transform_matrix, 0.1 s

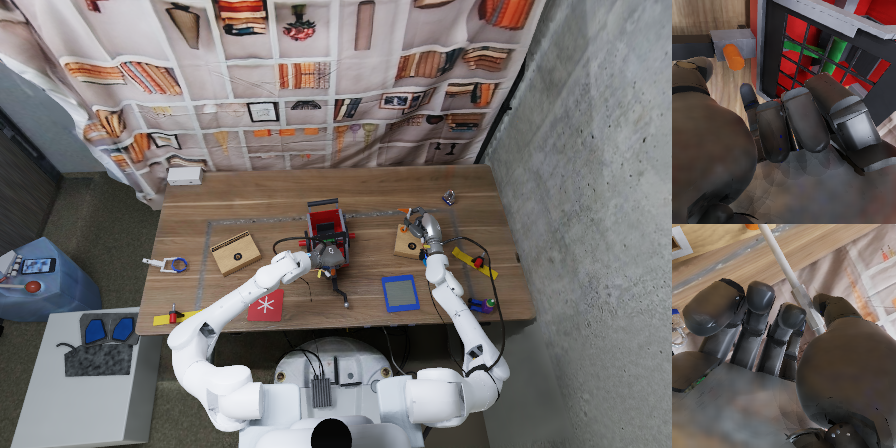R 685 -298 141, 61 61 -50, -71 71 1, 10, tips -42 -149 235, -43 -168 235, -11 -127 173, 11 -126 167, 23 -134 140. L 484 -6 105, 10 14 -98, 80 -60 0, 32, tips -72 144 220, -73 188 222, -32 148 128, -13 151 125, 2 166 111. Camera -94 9 1419, 51 -2 -86, -4 -100 0
right matrix: -0.358 -0.706 0.611 0.685 -0.350 0.708 0.613 -0.298 -0.865 0.005 -0.501 0.141; gripper: 0.010; thumb: -0.042 -0.149 0.235; index: -0.043 -0.168 0.235; middle: -0.011 -0.127 0.173; ring: 0.011 -0.126 0.167; little: 0.023 -0.134 0.140
left matrix: 0.594 0.798 0.103 0.484 0.786 -0.603 0.140 -0.006 0.174 -0.003 -0.985 0.105; gripper: 0.032; thumb: -0.072 0.144 0.220; index: -0.073 0.188 0.222; middle: -0.032 0.148 0.128; ring: -0.013 0.151 0.125; little: 0.002 0.166 0.111

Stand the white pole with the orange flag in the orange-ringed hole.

right matrix: -0.358 -0.703 0.615 0.686 -0.351 0.711 0.610 -0.297 -0.866 0.003 -0.501 0.129; gripper: 0.000; index: -0.042 -0.168 0.234
left gripper: 0.033
